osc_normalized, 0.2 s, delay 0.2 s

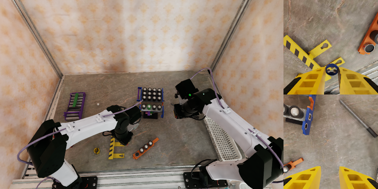R 269 -209 186, 34 2 -94, 12 -99 2, 24. L 181 83 93, 2 0 -100, -62 -78 -1, 18. Camera -119 16 833, 62 -4 -78, -5 -100 2

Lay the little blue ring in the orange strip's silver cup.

[0.000, 0.000, 0.000, 0.002, 0.009, 0.002, 0.48, -0.098, -0.092, -0.056, 0.001, -0.006, -0.113, 1.00]
